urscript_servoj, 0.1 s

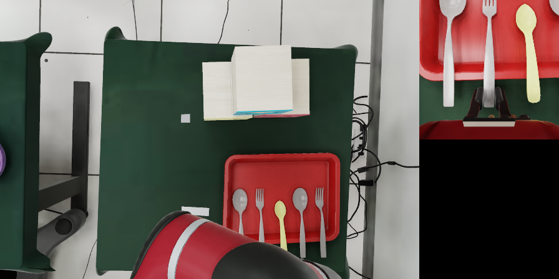R joints -12 -2 -33 107 -54 -47 139, 318 -129 41, 28 0 -96, 1 -100 0, 16. Camera 666 35 1050, -2 -1 -100, -1 -100 1
servoj([-0.2138, -0.0428, -0.5844, 1.8691, -0.9411, -0.8225, 2.4291])
rq_move(167)

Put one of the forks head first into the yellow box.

servoj([-0.2113, -0.0533, -0.5870, 1.8740, -0.9497, -0.8198, 2.4353])
rq_move(255)
